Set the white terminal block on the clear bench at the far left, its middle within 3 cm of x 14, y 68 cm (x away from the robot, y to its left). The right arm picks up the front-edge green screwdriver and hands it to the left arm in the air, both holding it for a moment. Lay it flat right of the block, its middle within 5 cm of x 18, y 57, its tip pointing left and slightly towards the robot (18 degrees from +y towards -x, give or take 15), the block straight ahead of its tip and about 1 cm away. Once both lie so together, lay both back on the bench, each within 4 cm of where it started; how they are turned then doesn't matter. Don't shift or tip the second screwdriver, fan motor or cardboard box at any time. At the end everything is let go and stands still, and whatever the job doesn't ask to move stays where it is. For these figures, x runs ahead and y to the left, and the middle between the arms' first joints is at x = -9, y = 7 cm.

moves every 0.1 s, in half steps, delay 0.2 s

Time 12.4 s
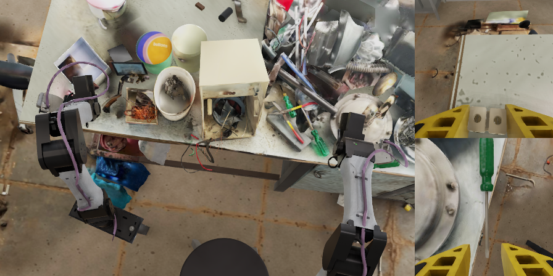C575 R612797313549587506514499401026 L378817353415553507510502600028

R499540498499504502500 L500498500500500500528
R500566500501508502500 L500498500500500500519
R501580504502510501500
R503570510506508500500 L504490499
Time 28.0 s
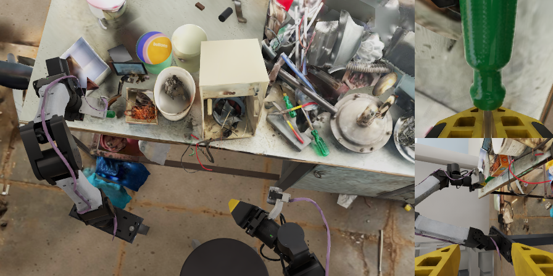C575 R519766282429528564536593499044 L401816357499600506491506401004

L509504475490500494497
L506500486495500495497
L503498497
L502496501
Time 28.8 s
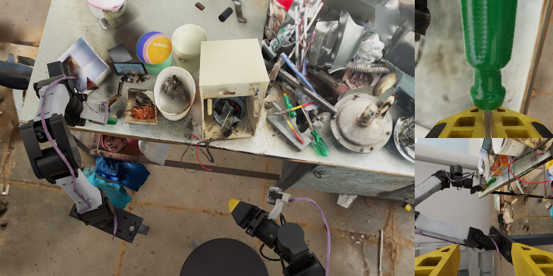C575 R519766282429528564536593499044 L403818352502600498491498400004

L498498507
L498498507
L498498507
L498498507
L499498504502500501533
L499498504501500502533
L499498502501500502522
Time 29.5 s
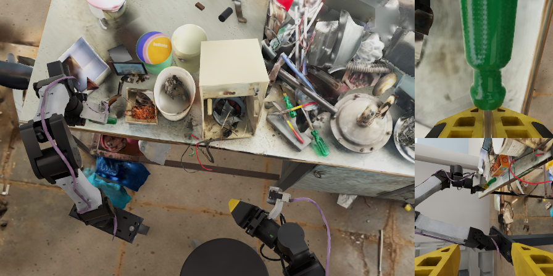C575 R519766282429528564536593499044 L403818353503600499491499400013

hold
L499492498
L501484496
L500476494
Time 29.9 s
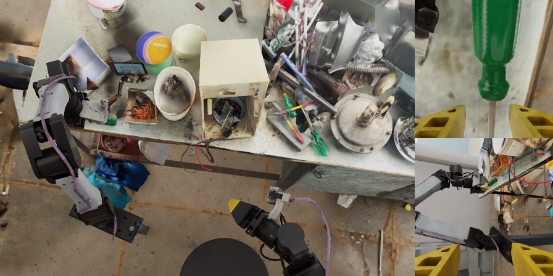C575 R519766282429528564536593499044 L402817353502600499491500400035

L500470494
L500454494
L500440494
L500424494
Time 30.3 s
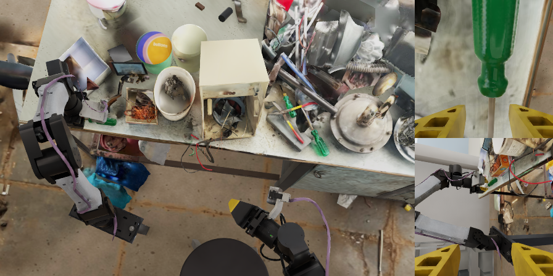C575 R519765282429528564536593499044 L403816353503600498491498400035

L502416491
L503422487
L504432484
L505454480
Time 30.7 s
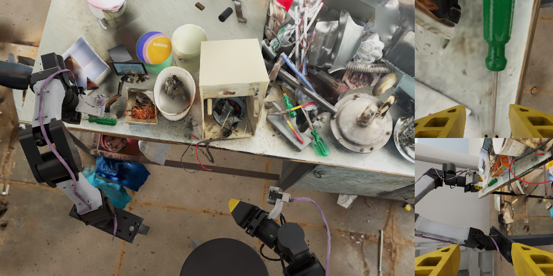C575 R519765282429528564536593500044 L402806355502600501491501400035

L505472482
L504482484
L503484489
L502482491
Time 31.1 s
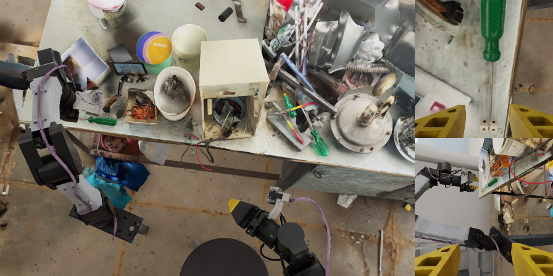C575 R519765282429528564536593500044 L402802354503600499491499400035

L500484492
L500484494
L499490496
L499496498
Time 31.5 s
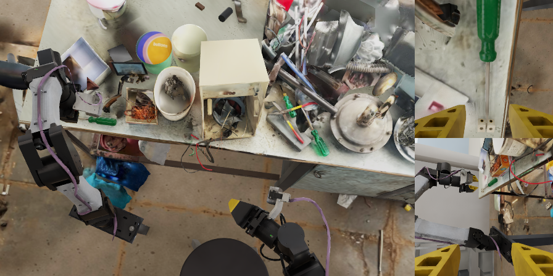C575 R519765282429528564536593500044 L403800353502600499491499400035

hold
hold
hold
L498520501
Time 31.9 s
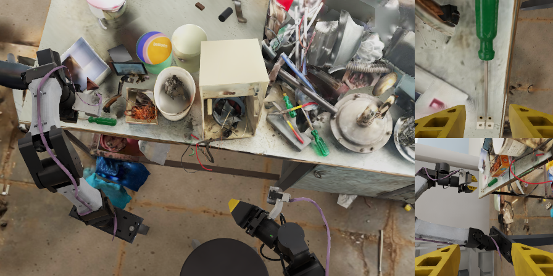C575 R519765282429528564536593500044 L403800353502600499491499400035

L500538500500502500500
L500558500
L502576499498504501500
L501574502
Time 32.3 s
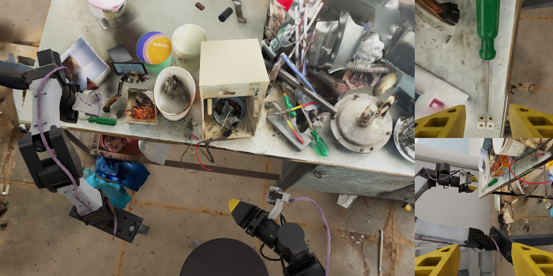C575 R519765282429528564536593500044 L402802352502600499491500400035

L500570506
L497564505
L499560504
L500558500
